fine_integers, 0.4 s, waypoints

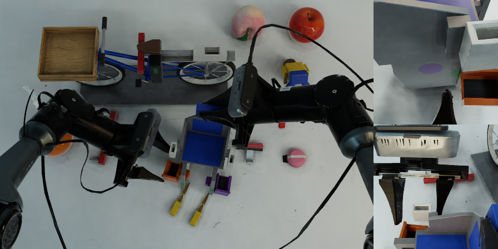R 398 -40 178, 11 85 -51, 98 -17 -7, 14. L 326 46 75, -22 -72 -66, -96 26 4, 54. Camera 96 -8 934, 34 1 -94, 2 -100 0
39791,-3988,17825,-17567,-14223,-9308,1386,32602,4554,7475,14563,-18684,6211,5424

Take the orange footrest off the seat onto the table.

41399,-5184,17664,-18015,-14414,-9929,0,32128,3605,6593,14639,-18817,6176,5564
